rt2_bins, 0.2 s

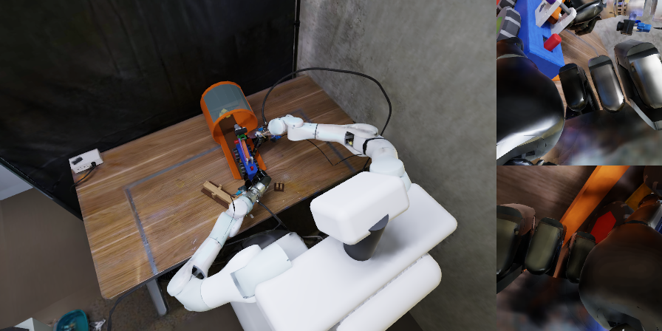R 628 -125 45, -14 53 -84, -95 17 26, 89, tips 23 -108 247, 24 -217 246, 32 -137 143, 51 -142 133, 63 -143 118. L 489 -55 92, 97 -19 -17, -19 -98 1, 58, tips -48 132 237, -48 201 237, -17 148 143, 1 156 132, 19 160 122. Camera -127 333 1249, 48 -28 -83, -50 -86 0

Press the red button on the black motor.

0 129 127 131 128 128 128 6 128 128 128 128 128 128 128 128 128 128 128 128 128 128 128 128 128 131 127 128 128 89 128 128 128 128 128 128 128 128 128 128 128 128 128 128 128
